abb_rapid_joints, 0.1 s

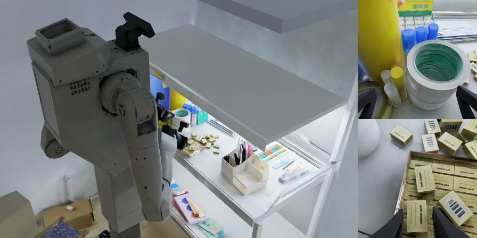R joints 5 -19 47 112 -41 -42 -47, 408 59 38, 65 22 -73, 31 -95 -1, 32. L joints -32 3 2 -126 4 27 1, 435 243 128, 92 -1 -39, 0 -100 1, 89. Camera -546 -1255 1308, 47 68 -56, 82 -58 0
T_ROB_R: MoveAbsJ [4.6,-18.7,47.0,112.3,-41.5,-42.1,-46.5], vmax, fine, tool0;
T_ROB_R: g_MoveTo 32.5;
T_ROB_L: MoveAbsJ [-31.9,3.3,2.1,-125.8,4.3,27.1,0.8], vmax, fine, tool0;
T_ROB_L: g_MoveTo 89.4;

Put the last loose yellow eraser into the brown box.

T_ROB_R: MoveAbsJ [4.7,-18.7,46.9,112.5,-41.6,-42.4,-46.4], vmax, fine, tool0;
T_ROB_R: g_MoveTo 32.7;
T_ROB_L: g_MoveTo 89.1;
